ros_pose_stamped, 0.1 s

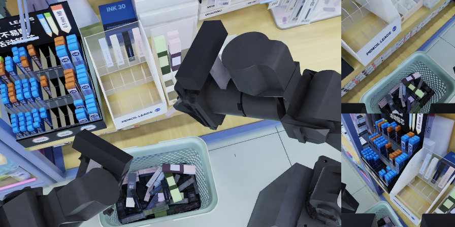R 186 -60 197, 46 70 -55, 82 -57 -3, 11. L 114 84 46, 55 -46 -70, -65 -76 -1, 21. Camera -51 0 775, 36 -6 -93, -17 -98 0
right_pose: {position: {x: 0.1860, y: -0.0597, z: 0.1974}, orientation: {x: -0.783, y: -0.400, z: -0.415, w: 0.234}}
right_gripper: {position: 0.0107}
left_pose: {position: {x: 0.1140, y: 0.0843, z: 0.0463}, orientation: {x: 0.864, y: -0.318, z: 0.367, w: 0.131}}
left_gripper: {position: 0.0211}

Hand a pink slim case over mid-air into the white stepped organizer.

right_pose: {position: {x: 0.1967, y: -0.0739, z: 0.1870}, orientation: {x: -0.845, y: -0.352, z: -0.371, w: 0.157}}
right_gripper: {position: 0.0000}
left_pose: {position: {x: 0.1125, y: 0.0739, z: 0.0291}, orientation: {x: 0.917, y: -0.210, z: 0.324, w: 0.098}}
left_gripper: {position: 0.0218}
